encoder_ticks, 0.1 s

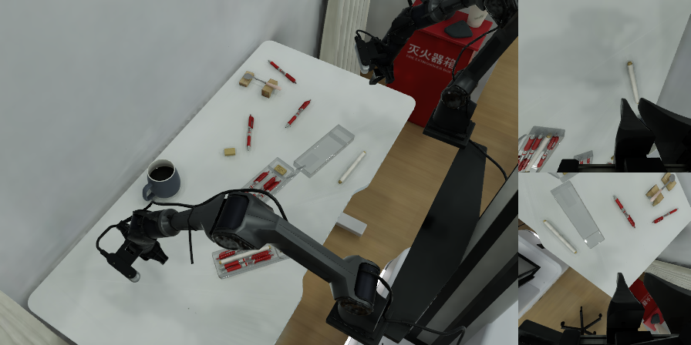R joints -8 80 -29 -1 28 -51, 239 -338 216, 25 -4 -97, 68 -71 21, 38. L joints 15 142 -103 -15 36 -63, 523 400 88, 33 -8 -94, 94 -5 33, 23. Camera -26 742 1232, 30 -50 -82, -86 -51 0
1956,2960,1715,2038,2365,1464,38,2222,3668,878,1883,2463,1334,23

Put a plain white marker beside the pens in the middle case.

1942,2947,1726,2044,2372,1449,38,2225,3729,784,1877,2505,1230,24
